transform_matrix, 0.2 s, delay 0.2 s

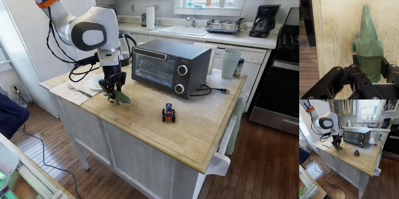R 458 -92 58, -1 1 -100, 100 -5 -1, 38. Camera 30 -548 431, 70 45 -55, 53 -85 -2
matrix: 0.046 0.999 -0.007 0.458 0.999 -0.046 0.007 -0.092 0.007 -0.007 -1.000 0.058; gripper: 0.038

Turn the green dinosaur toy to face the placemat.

matrix: 0.048 0.999 -0.010 0.456 0.999 -0.048 0.007 -0.092 0.007 -0.011 -1.000 0.056; gripper: 0.000
